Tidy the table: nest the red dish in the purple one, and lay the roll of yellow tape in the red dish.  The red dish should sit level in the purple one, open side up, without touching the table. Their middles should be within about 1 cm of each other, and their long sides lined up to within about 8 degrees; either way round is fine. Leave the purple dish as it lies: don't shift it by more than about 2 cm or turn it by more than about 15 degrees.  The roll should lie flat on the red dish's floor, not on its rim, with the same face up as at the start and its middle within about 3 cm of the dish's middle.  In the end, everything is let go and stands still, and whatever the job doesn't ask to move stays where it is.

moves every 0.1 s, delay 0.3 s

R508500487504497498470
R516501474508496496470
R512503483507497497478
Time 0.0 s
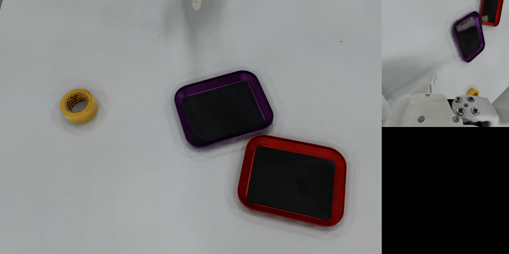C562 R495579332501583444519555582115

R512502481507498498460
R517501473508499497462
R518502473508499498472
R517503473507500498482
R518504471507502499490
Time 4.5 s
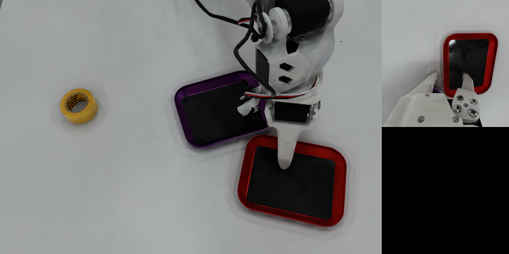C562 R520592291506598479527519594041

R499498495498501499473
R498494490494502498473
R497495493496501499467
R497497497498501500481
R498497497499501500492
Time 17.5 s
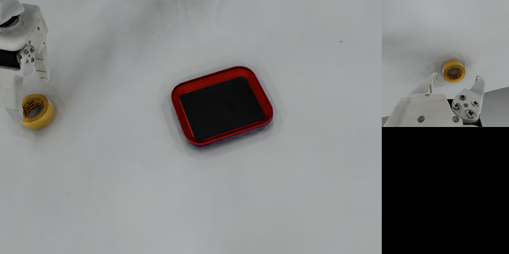C562 R447585309489599491519511598060

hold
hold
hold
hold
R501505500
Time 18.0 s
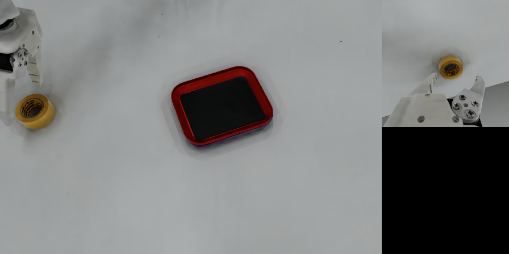C562 R445586308486598488520515597060

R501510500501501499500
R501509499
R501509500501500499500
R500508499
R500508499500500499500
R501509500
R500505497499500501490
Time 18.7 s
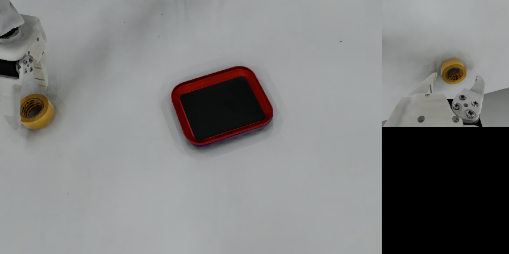C562 R445589309488599490520513597060

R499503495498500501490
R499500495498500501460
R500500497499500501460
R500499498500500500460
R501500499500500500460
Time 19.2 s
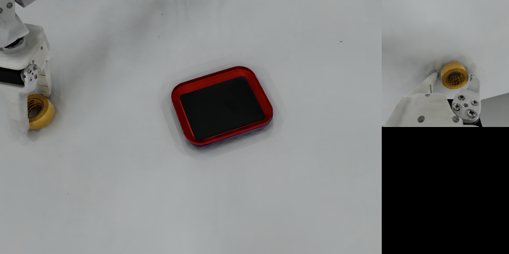C562 R444592308488599490520513597047

R501500499500500500460
hold
hold
hold
hold
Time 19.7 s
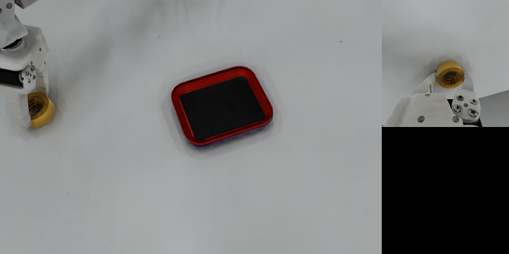C562 R444591308487598489520514597041

hold
R504487500500499500490
R507474500499498501490
R519476498498494501490
R530482496497489502490
R536490499499488500490
R542492500500486500490
R542496499500485499490
R535499499501487499490
